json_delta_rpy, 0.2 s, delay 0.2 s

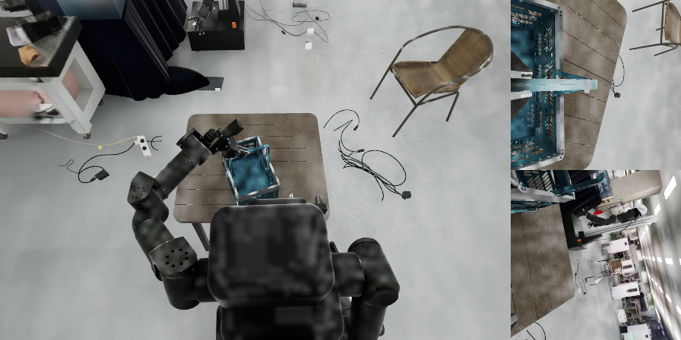R 432 -152 202, 100 5 -9, 2 -97 -22, 107. L 593 89 291, 21 -66 -72, -95 -31 0, 12. Camera -168 43 1356, 53 0 -85, -3 -100 -2

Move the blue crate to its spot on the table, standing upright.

{"left": {"position": {"x": -7.0, "y": 19.4, "z": -5.4}, "rotation": {"roll": -0.2, "pitch": 0.4, "yaw": 0.3}, "grip": 0.00}}
